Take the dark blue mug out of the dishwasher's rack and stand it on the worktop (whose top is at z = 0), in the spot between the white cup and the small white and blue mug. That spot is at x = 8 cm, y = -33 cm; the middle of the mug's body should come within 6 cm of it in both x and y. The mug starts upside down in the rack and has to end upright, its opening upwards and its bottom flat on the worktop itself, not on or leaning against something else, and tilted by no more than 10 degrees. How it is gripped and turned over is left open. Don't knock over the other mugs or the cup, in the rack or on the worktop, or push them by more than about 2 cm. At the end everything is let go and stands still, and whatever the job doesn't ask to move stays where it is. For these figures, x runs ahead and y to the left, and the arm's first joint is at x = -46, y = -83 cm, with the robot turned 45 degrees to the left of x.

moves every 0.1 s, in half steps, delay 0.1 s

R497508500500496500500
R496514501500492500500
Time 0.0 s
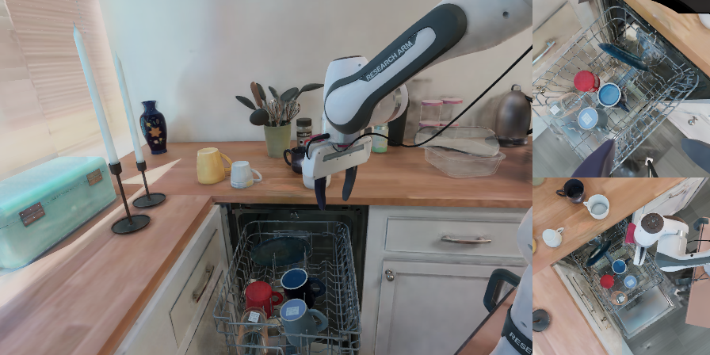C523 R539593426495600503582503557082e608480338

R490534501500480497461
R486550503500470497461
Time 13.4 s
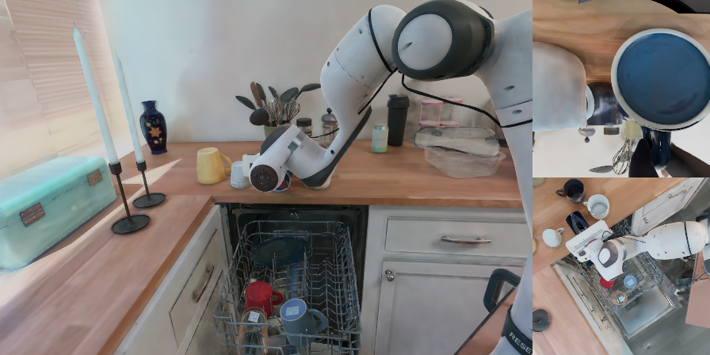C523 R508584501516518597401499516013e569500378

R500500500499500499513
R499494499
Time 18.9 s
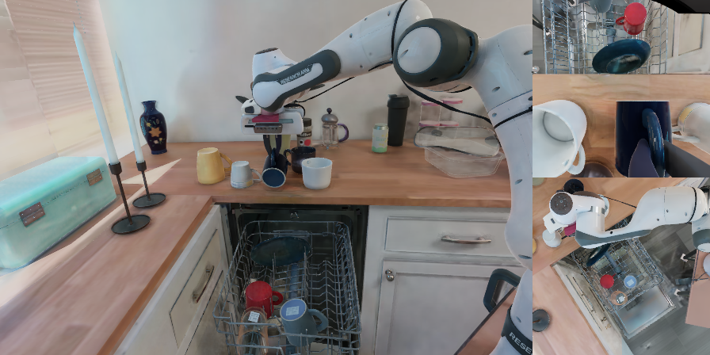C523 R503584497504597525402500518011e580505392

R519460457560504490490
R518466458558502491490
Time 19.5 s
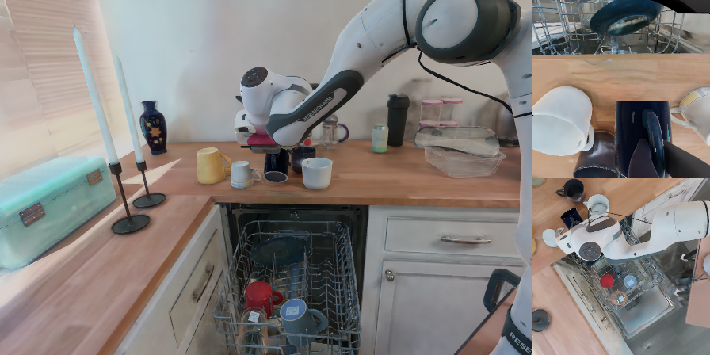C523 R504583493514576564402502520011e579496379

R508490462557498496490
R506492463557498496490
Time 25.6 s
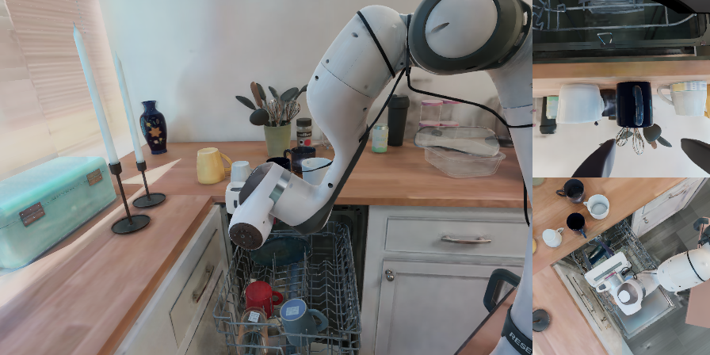C523 R500587463518505598402498519081e564497366

R501504501
hold
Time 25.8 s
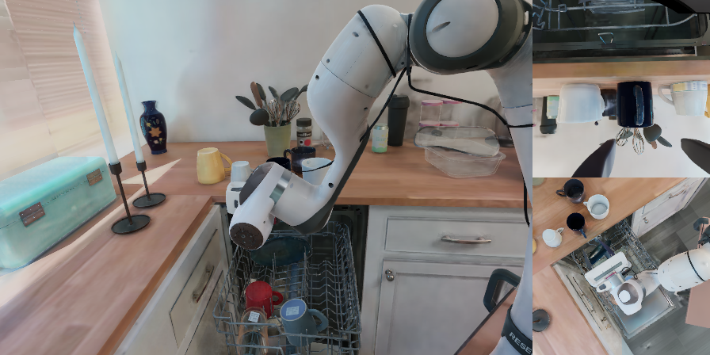C523 R501587463519506598402498519081e565497366

hold
hold
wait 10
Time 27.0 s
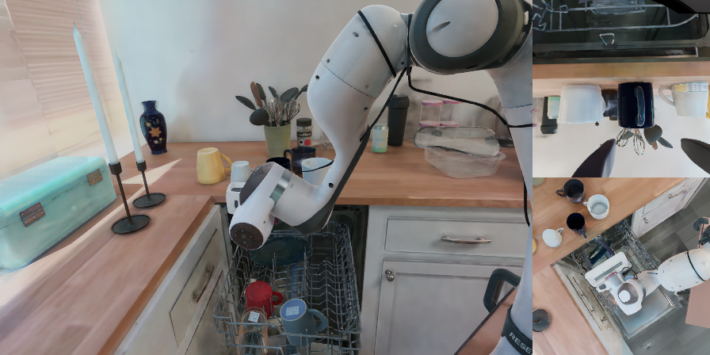C523 R501587463519506598402498519081e565497366

hold
hold
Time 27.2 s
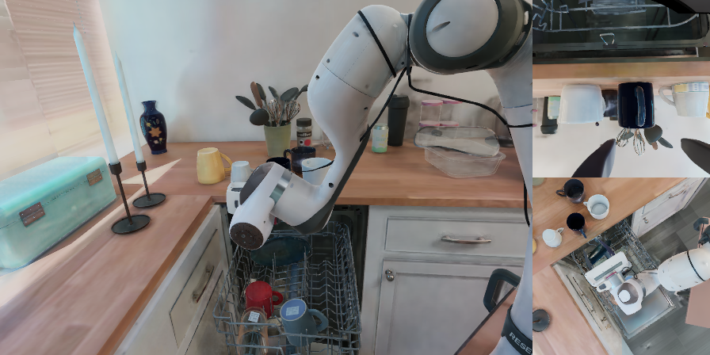C523 R501587463519506598402498519081e565497366

done
